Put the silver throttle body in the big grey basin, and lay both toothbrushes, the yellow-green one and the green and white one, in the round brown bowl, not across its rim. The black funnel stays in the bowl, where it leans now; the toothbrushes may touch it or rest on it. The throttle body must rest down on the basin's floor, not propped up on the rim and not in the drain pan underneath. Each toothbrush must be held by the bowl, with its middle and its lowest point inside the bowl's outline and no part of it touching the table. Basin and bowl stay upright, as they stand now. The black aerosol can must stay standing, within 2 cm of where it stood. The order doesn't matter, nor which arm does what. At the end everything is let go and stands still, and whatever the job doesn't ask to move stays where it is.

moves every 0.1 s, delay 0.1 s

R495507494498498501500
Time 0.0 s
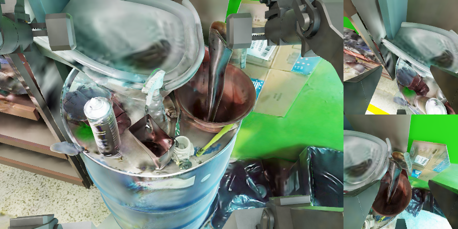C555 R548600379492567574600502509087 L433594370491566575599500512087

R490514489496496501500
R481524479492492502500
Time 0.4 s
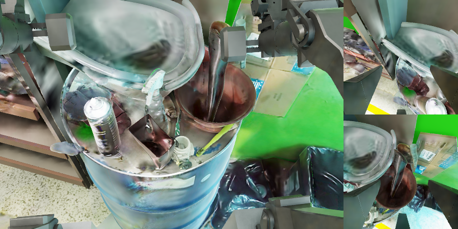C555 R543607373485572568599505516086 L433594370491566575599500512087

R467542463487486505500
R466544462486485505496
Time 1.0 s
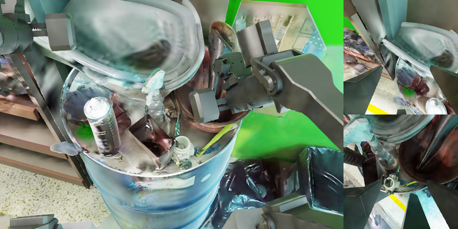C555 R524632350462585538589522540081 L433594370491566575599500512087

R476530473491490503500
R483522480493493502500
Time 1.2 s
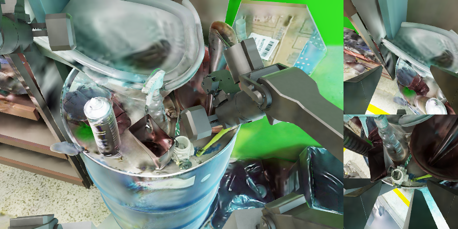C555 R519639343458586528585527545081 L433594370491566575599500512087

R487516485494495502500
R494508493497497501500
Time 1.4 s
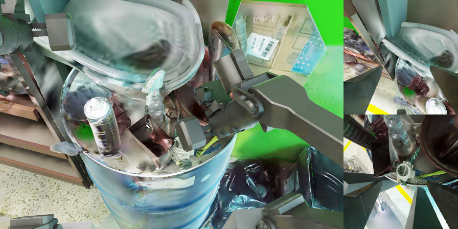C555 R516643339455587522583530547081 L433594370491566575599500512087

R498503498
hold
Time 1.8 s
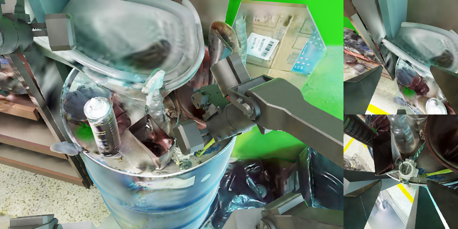C555 R515644338455587520582532548081 L433594370491566575599500512087

R499508499507500499500
R498517498513501498500
R497527497519501497500
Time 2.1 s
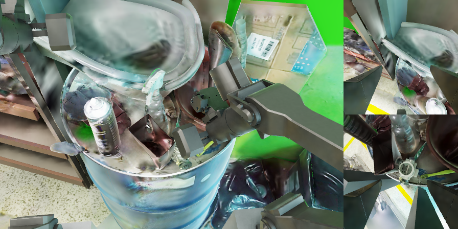C555 R514646338455586525582529550081 L433594370491566575599500512087

R496532498523502496500
R495532501518501497500
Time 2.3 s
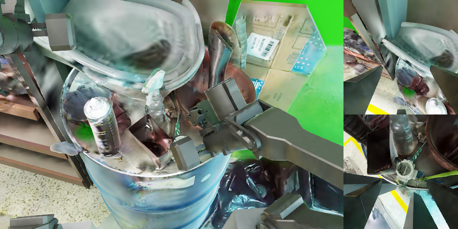C555 R514652337457582537582520553081 L433594370491566575599500512087

R496529505511501498500
R495527508505500500500
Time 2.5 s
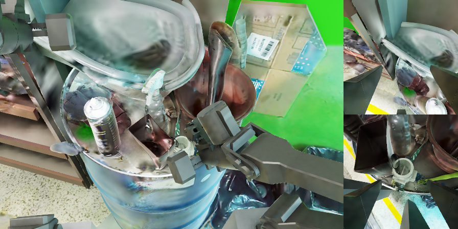C555 R513659338459578547583512554081 L433594370491566575599500512087

R495526509
R496523509
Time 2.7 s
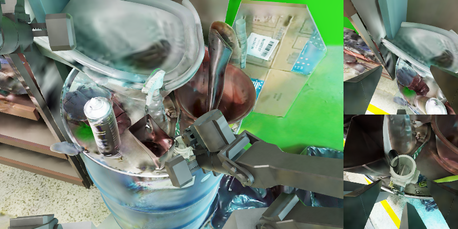C555 R512664340459577549583510554081 L433594370491566575599500512087

R496521507
R498512504500500500460
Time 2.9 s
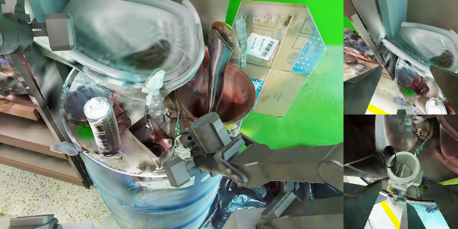C555 R511669341459577549584510554081 L433594370491566575599500512087

R499504502500500500460
R501501500499500499460
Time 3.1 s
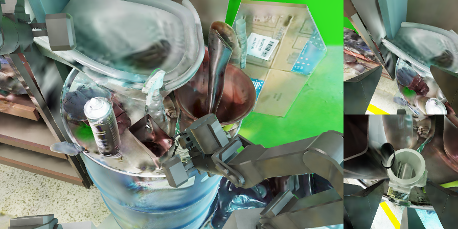C555 R510670342458576549583511554066 L433594370491566575599500512087

R501501499499500499460
R500500500500500500460
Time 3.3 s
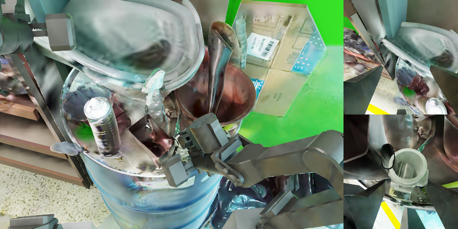C555 R510670342458577549583511554063 L433594370491566575599500512087

R500500499500500500460
hold
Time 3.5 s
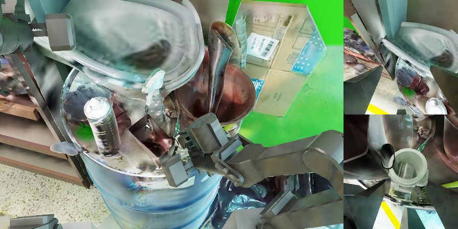C555 R510670342458577549583511554063 L433594370491566575599500512087

hold
hold
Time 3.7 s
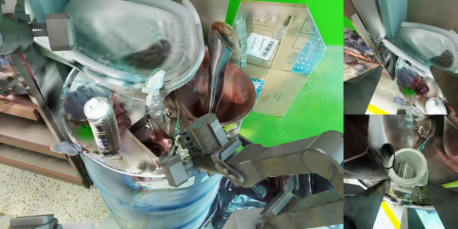C555 R510670342458577549583510554063 L433594370491566575599500512087

hold
R503494501
R505487501
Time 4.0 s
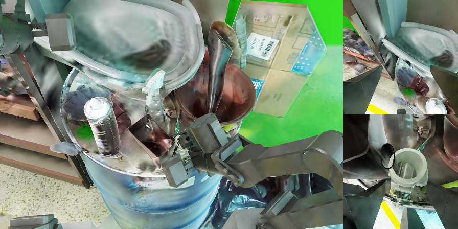C555 R511670342459577549583510554062 L433594370491566575599500512087

R508479502500500500460
R507471504501500501460
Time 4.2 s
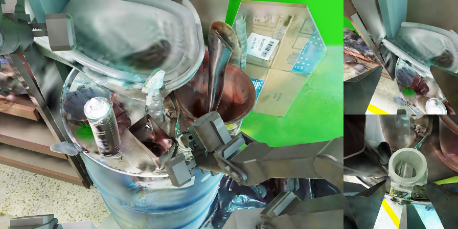C555 R513668341460578548584510554061 L433594370491566575599500512087

R506465504501500501460
R505463503
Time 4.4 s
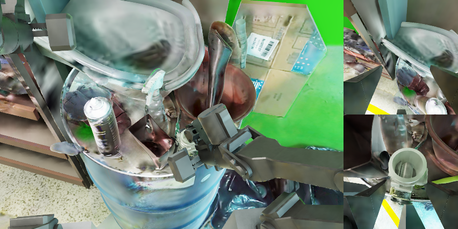C555 R514663342460578548584510553061 L433594370491566575599500512087

R502461503
R500460502
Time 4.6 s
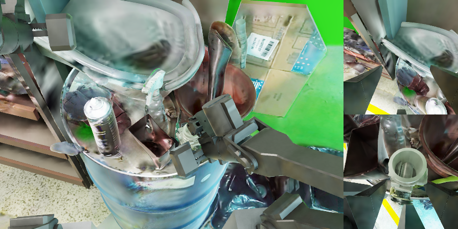C555 R515656342460578547584511554061 L433594370491566575599500512087

R500457503
R501455503
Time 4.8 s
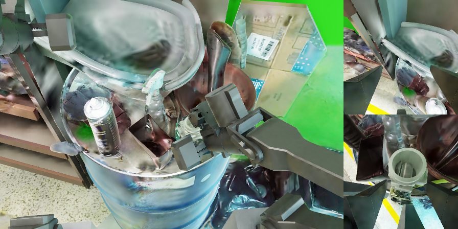C555 R516648343460578547584511554061 L433594370491566575599500512087

R500471502
R499488501
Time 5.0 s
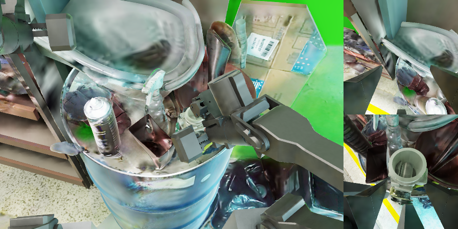C555 R516641343460578548584511553061 L433594370491566575599500512087

R499497501
R499497502
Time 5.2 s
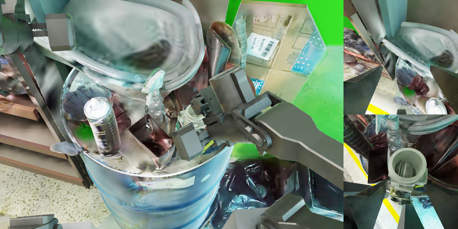C555 R516639343460578548584511554061 L433594370491566575599500512087

R499497502
R499496502
R499498501
hold
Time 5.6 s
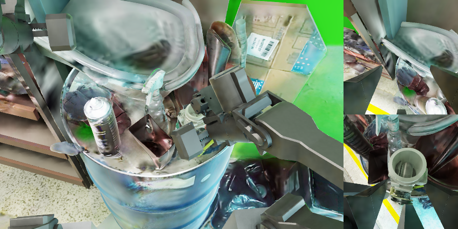C555 R516639343459578548584511554061 L433594370491566575599500512087

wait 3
R502494508501502500490
R503488516501504500490
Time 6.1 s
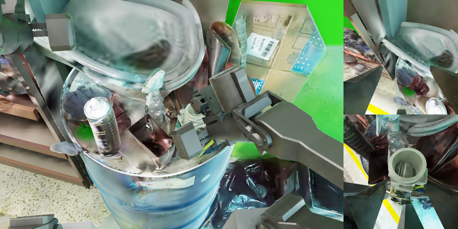C555 R515639344459577548584511553061 L433594370491566575599500512087

R506478530501507500490
R507472538500509500490
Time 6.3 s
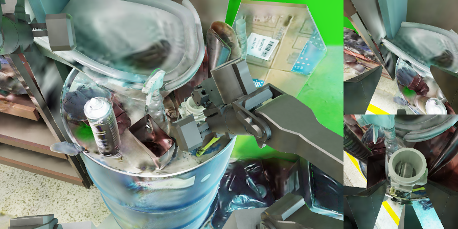C555 R516635348461577550586510551061 L433594370491566575599500512087

R505468548501510501490
R501469554501509501490
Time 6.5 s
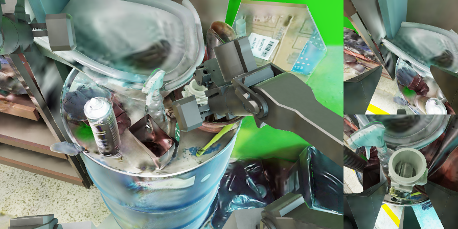C555 R517630357464577553589510545061 L433594370491566575599500512087

R491476558501504500490
R481483559502500500490
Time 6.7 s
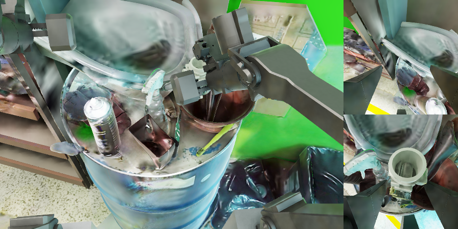C555 R516624368467576556591511540061 L433594370491566575599500512087

R471493557502496501490
R465497555502493501490
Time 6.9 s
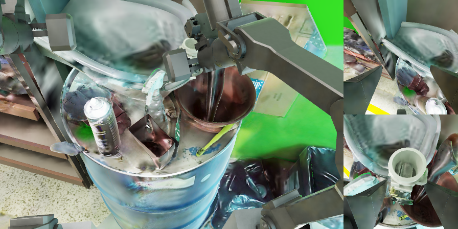C555 R511621380466576556591510541061 L433594370491566575599500512087

R460502550501492501490
R458505545501492501490
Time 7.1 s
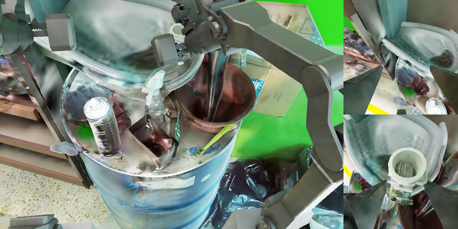C555 R504621390463575555589511545061 L433594370491566575599500512087

R454509540501492501490
R451510538502492501490
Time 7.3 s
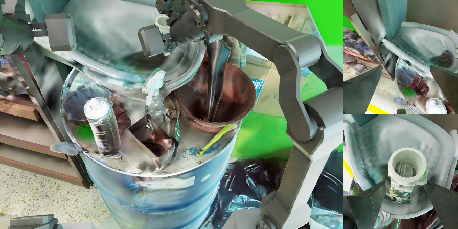C555 R495623399459574553586511550061 L433594370491566575599500512087

R449515537501492501490
R450520536501492500490
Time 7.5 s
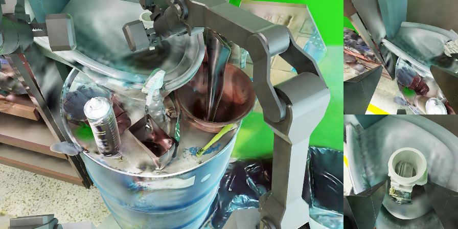C555 R484626406456573552583511555061 L433594370491566575599500512087

R462533527498494498490
R473543518496497497490
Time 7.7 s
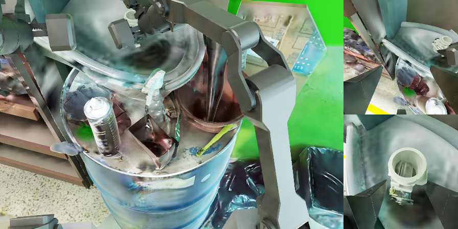C555 R474631412453573549580511559061 L433594370491566575599500512087

R484542510496498498490
R491537505497499498490
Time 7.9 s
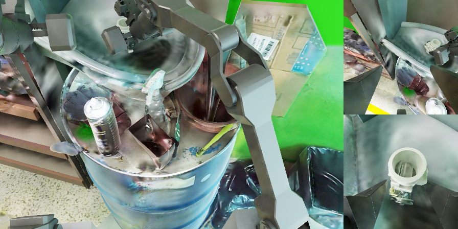C555 R470641415454576546579511561061 L433594370491566575599500512087

R496527502
R498521501499500499490
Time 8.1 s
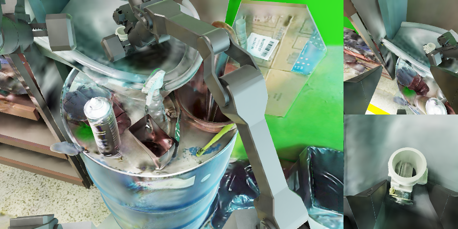C555 R469647416455577544579511561061 L433594370491566575599500512087

R499517501
R499515500
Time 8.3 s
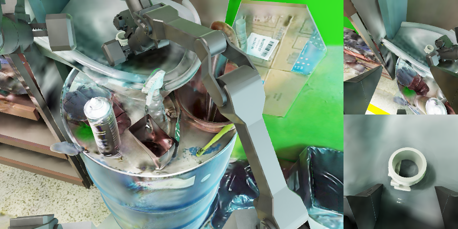C555 R468651416455578544579511561061 L433594370491566575599500512087

R501510500
R500507498
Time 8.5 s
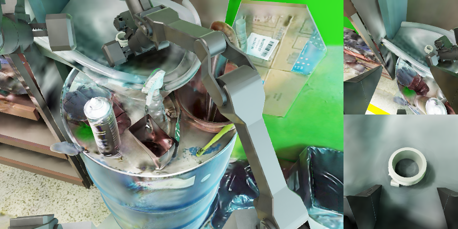C555 R468652416454577545578512561061 L433594370491566575599500512087

R500506499
R500506499
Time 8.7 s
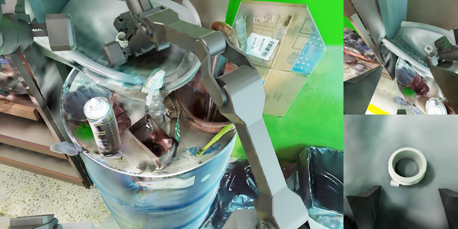C555 R468652416454577544578512561061 L433594370491566575599500512087

R500505499
R500505499
R500504499
R501504499
R501502499
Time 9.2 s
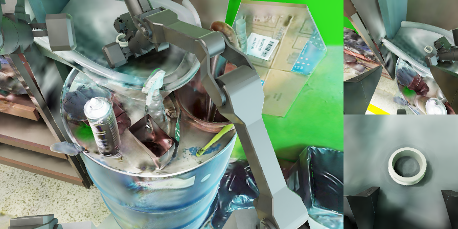C555 R468654416455578544579511561061 L433594370491566575599500512087

hold
hold
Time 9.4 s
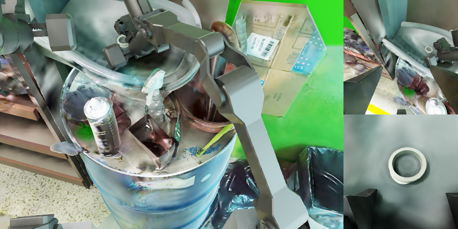C555 R469654416456578544579511560061 L433594370491566575599500512087

hold
R499498500
hold
R499498500
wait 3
R501500500500500500519
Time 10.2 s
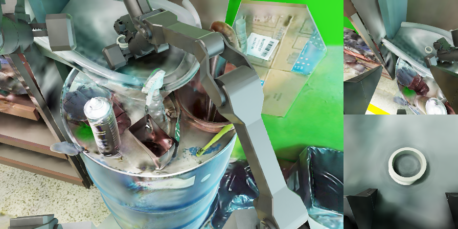C555 R468654416455578544579511561061 L433594370491566575599500512087

R501499501500500500519
R501501500500500500518
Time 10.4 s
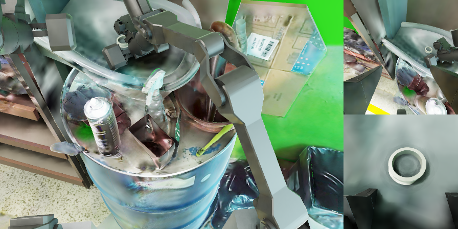C555 R468654416455578544579511561070 L433594370491566575599500512087

hold
R501503500
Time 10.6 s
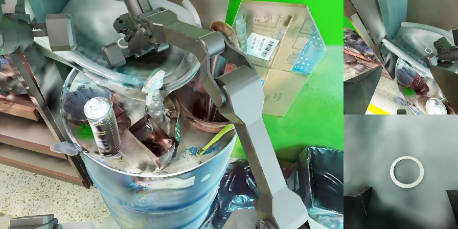C555 R468653416455577544578511561080 L433594370491566575599500512087

hold
hold
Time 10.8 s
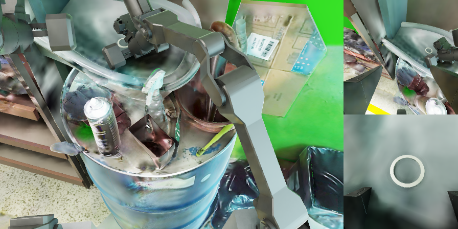C555 R468654416455577544578511561079 L433594370491566575599500512087

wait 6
R502489497
R503478494
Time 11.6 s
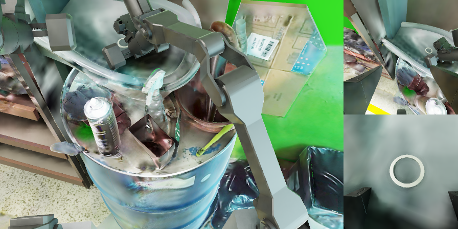C555 R468653416455578544578511561079 L433594370491566575599500512087

R512464486497503499500
R519456478495505499500
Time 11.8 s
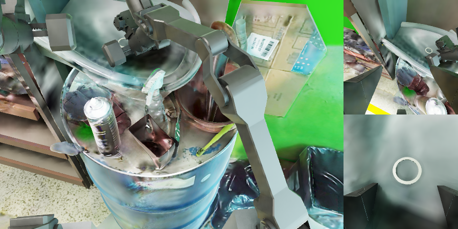C555 R469648414455578544579511561079 L433594370491566575599500512087

R534458470495502494500
R545464466496497489500
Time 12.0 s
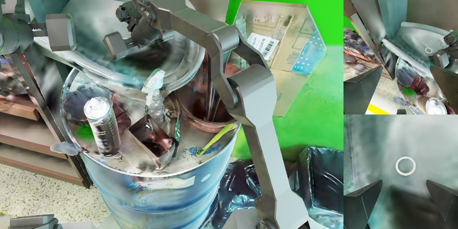C555 R474639409458580542581512558079 L433594370491566575599500512087

R551477469501487482488
R552485475505479479488
